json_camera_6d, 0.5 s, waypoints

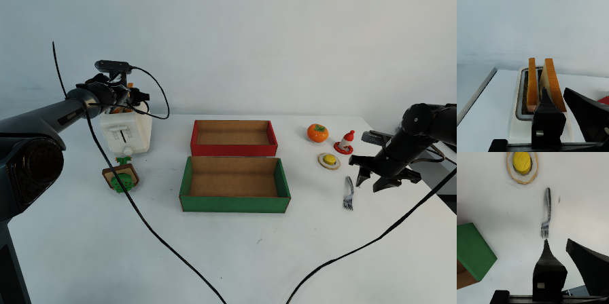R 376 87 519, 1 67 74, 91 29 -28, 35. L -334 -183 641, -28 -20 94, 96 -4 28, 34. Camera 512, 2 -73 -68
{"right": {"position": [0.376, 0.087, 0.519], "rotation": [0.406, -0.683, 0.607, 0.914, 0.294, -0.280], "gripper": 0.035}, "left": {"position": [-0.334, -0.183, 0.641], "rotation": [0.022, -0.979, -0.203, 0.960, -0.036, 0.278], "gripper": 0.034}}

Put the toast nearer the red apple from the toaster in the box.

{"right": {"position": [0.376, 0.087, 0.519], "rotation": [0.407, -0.683, 0.607, 0.914, 0.294, -0.281], "gripper": 0.035}, "left": {"position": [-0.337, -0.183, 0.648], "rotation": [0.023, -0.978, -0.206, 0.963, -0.034, 0.269], "gripper": 0.012}}
